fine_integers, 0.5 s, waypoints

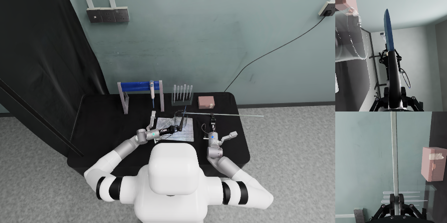R 515 -259 173, 100 -4 1, 1 1 -100, 8. L 414 -49 177, 28 -96 2, -11 -1 99, 23. Camera -136 5 1222, 54 2 -84, 3 -100 0
51532,-25857,17277,-11770,12365,-12378,815,41445,-4932,17684,15560,1343,3059,2334

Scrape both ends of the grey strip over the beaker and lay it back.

51539,-25785,17294,-11757,12376,-12376,208,41351,-1933,20284,15606,1377,3029,1354
